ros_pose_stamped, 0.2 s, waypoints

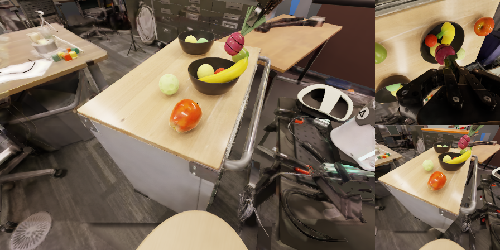R 410 -38 193, 46 26 -85, 17 91 37, 9. Camera 378 466 310, 27 -61 -75, -92 -40 -1
pose: {position: {x: 0.4099, y: -0.0378, z: 0.1930}, orientation: {x: 0.129, y: 0.952, z: 0.167, w: 0.221}}
gripper: {position: 0.0094}

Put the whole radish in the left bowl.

pose: {position: {x: 0.4106, y: -0.0317, z: 0.1669}, orientation: {x: 0.129, y: 0.952, z: 0.167, w: 0.222}}
gripper: {position: 0.0001}
